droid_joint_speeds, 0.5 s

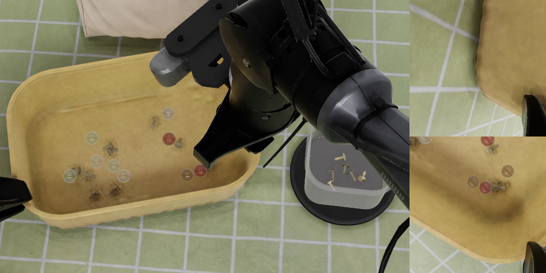R joints 36 121 -101 0 70 -12, 358 -41 100, 7 6 -100, 72 -69 1, 10. L joints 8 102 -35 -83 52 52, 299 186 65, 40 -71 -58, 28 -50 82, 13. Camera 14 -15 865, 40 2 -91, 4 -100 -1

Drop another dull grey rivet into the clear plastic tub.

[-0.25, -0.24, 0.43, 0.01, -0.15, -0.70, 0.94, 0.00, 0.00, 0.00, 0.00, 0.00, 0.00, 0.88]
